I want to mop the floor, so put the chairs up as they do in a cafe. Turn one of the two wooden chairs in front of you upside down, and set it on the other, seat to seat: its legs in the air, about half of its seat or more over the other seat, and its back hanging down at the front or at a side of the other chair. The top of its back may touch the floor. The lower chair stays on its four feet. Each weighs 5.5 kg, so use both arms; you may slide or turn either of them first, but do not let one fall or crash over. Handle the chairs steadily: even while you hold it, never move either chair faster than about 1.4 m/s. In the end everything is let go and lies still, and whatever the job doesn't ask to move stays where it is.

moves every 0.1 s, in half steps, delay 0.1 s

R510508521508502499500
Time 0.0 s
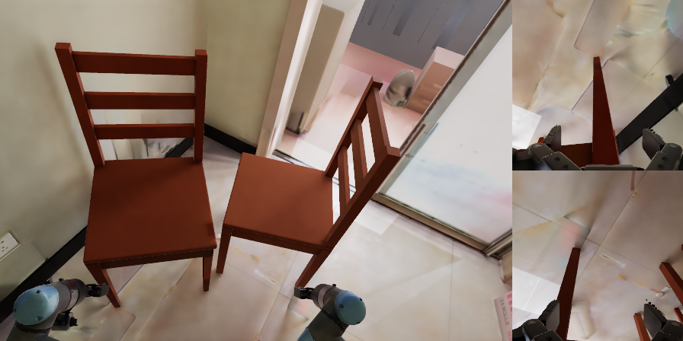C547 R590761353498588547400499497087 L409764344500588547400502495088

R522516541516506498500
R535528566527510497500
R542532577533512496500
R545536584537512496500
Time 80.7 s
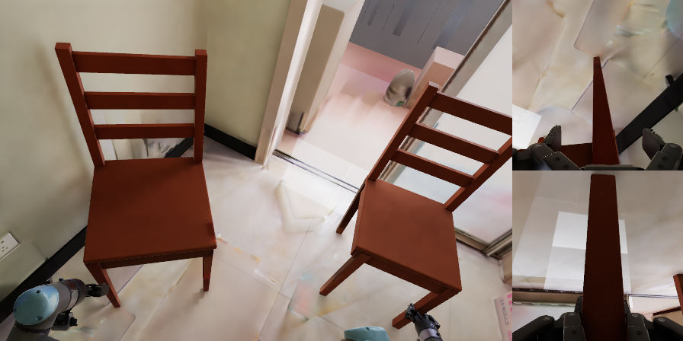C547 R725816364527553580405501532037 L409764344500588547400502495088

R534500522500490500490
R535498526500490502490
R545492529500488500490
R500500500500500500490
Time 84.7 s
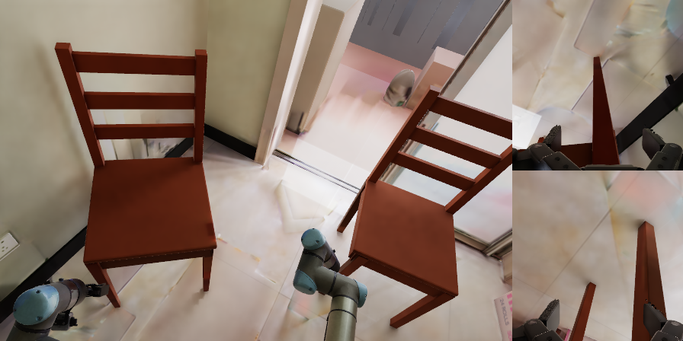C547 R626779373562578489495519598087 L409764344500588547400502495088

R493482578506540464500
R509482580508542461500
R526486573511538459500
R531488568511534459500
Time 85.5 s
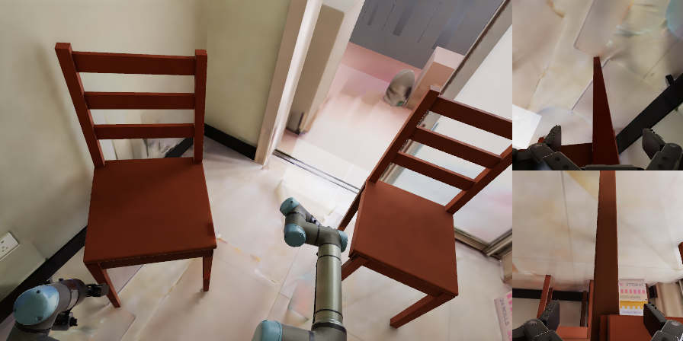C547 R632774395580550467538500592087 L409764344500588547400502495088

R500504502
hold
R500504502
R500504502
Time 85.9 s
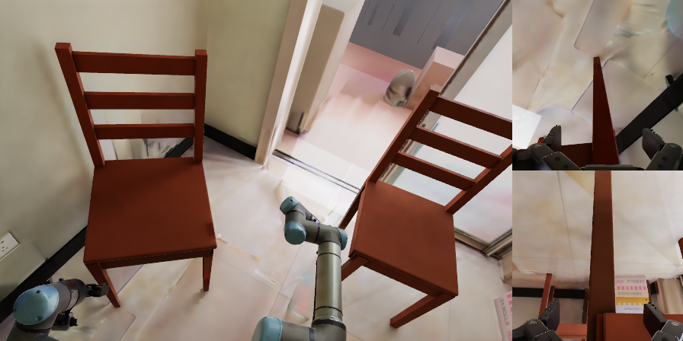C547 R632774395580550467538501592087 L409764344500588547400502495088

hold
hold
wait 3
R517508496500498498491
R531514489500498498491
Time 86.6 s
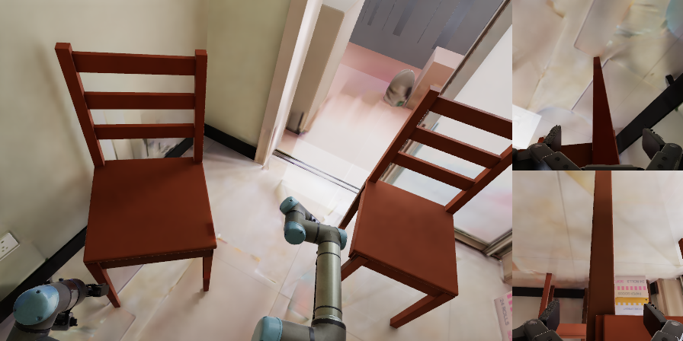C547 R632775395580550467538501593087 L409764344500588547400502495088

R546520483502498500477
R548518481502500500486
R544518485502498500474
R538514486500498500488
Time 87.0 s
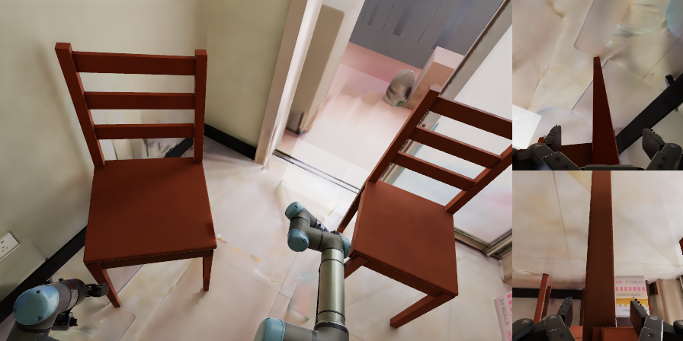C547 R640779392581550468537500593063 L409764344500588547400502495088

R523506491500498500482
R515502494500500500494
R504498496502500498490
R502498498
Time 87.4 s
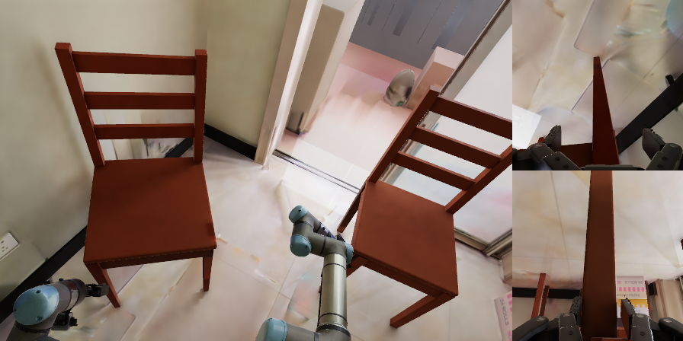C547 R643780392581550469536500593044 L409764344500588547400502495088

R500496498500502500493
R500496500
R500496500500500500493
hold
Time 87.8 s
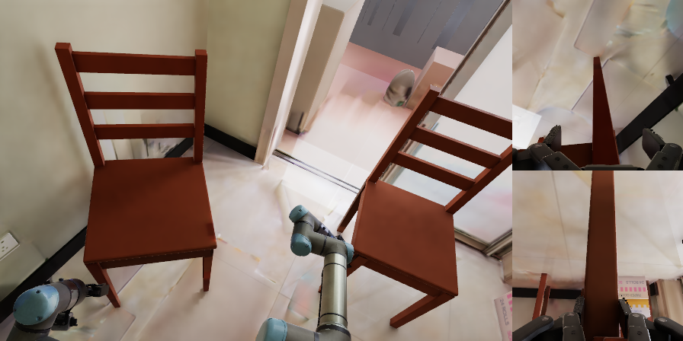C547 R643780391581550468537501593038 L409764344500588547400502495088

R502498500502500500493
R500500500500500500494
R500500500500500500494
R495496491500500500494
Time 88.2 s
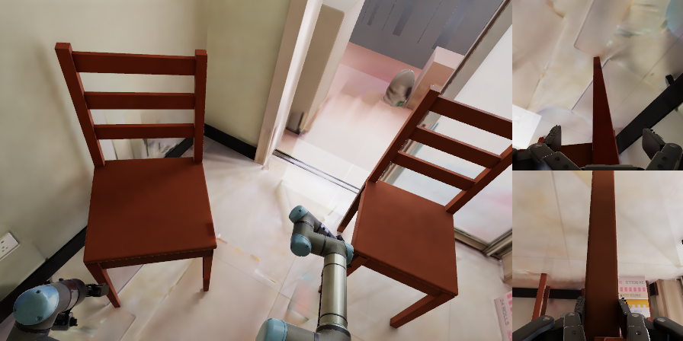C547 R643780391581550468536501593037 L409764344500588547400502495088

R503502488
R503502488
R505502494
R505500494
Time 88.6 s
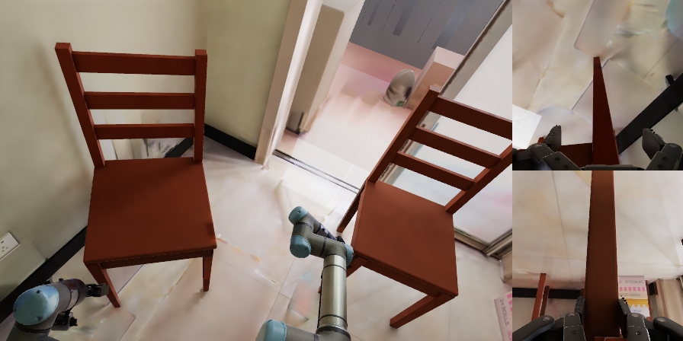C547 R643780390581550469536500593037 L409764344500588547400502495088

R505500494
R505498494500502500463
R507494495
R506490497
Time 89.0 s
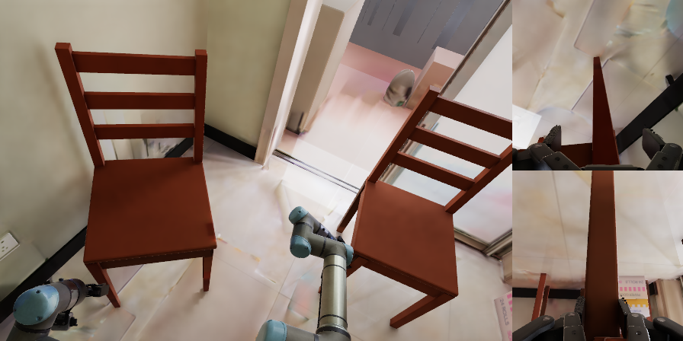C547 R643780390581550468536500593037 L409764344500588547400502495088

R508486499
R508484503
R508482505500500500490
R507482507
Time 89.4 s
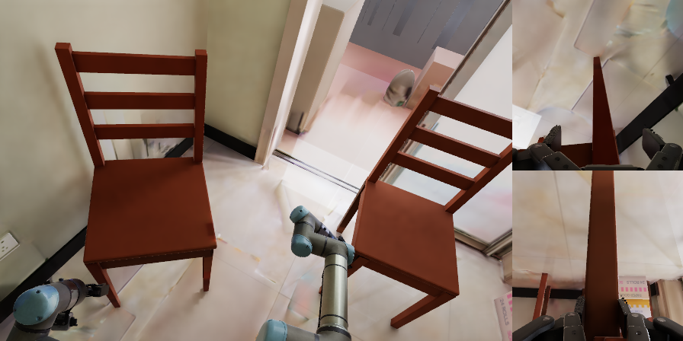C547 R643779390580550468537501593037 L409764344500588547400502495088

R507480507498500500490
R507480509
R507480509498502500490
R507480509
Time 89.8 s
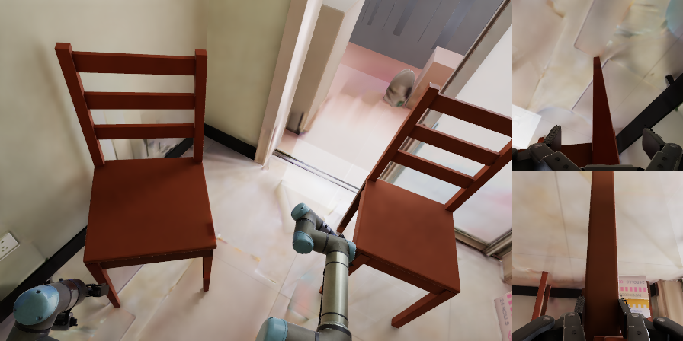C547 R644777392580550467537503593037 L409764344500588547400502495088

R507482509498502500490
R507482507
R507482507498500500490
R510482503
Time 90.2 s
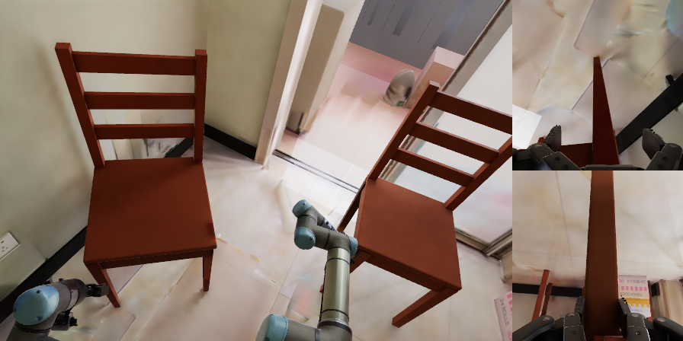C547 R644775393579550466537505593037 L409764344500588547400502495088

R510482501498498502490
R511486495
R511488491500498500490
R512490487502498498490
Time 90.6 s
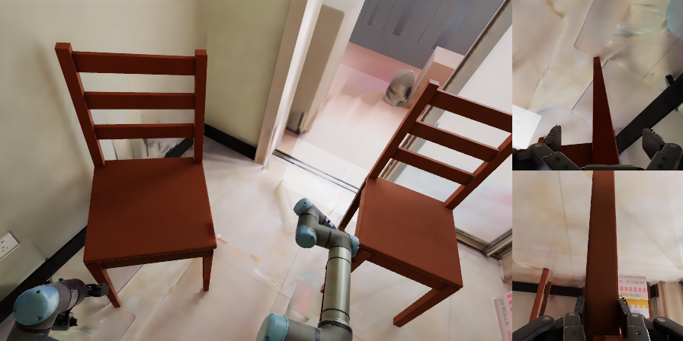C547 R645774393579551466536507593037 L409764344500588547400502495088

R512490483
R514490481502496498490
R514490479
R514490479502494498490
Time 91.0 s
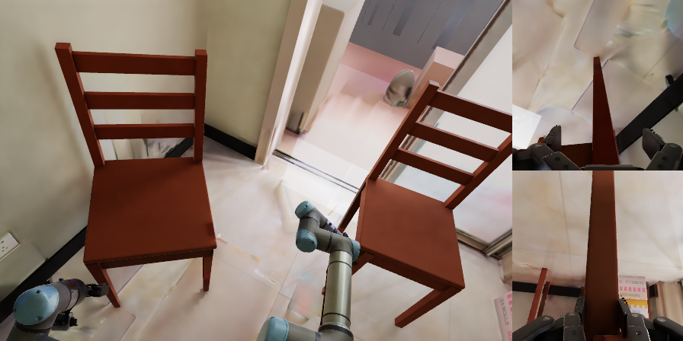C547 R647774390580551468534506594037 L409764344500588547400502495088

R514488479
R514488479500494498490
R514488481
R514488479502496498490
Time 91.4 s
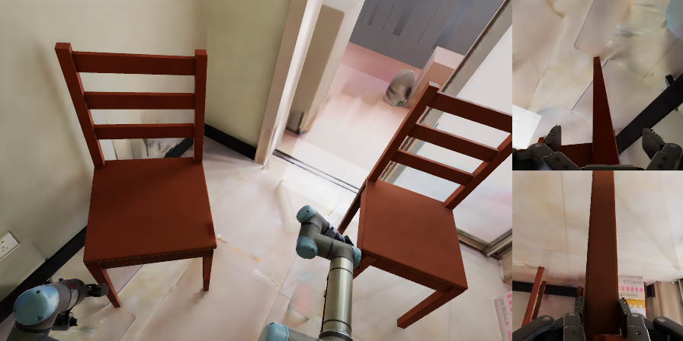C547 R649774387581551470531507595037 L409764344500588547400502495088

R516488480502496498490
R516488480
R514488481502496498490
R514490479
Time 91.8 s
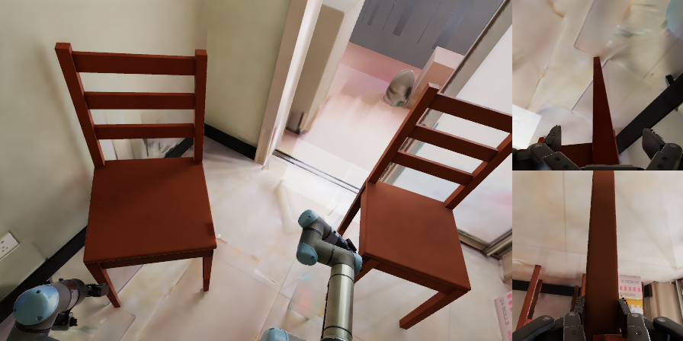C547 R650774385582551472529506596037 L409764344500588547400502495088

R515490477502496498490
R514490479502496498490
R514488479502494498490
R514488481
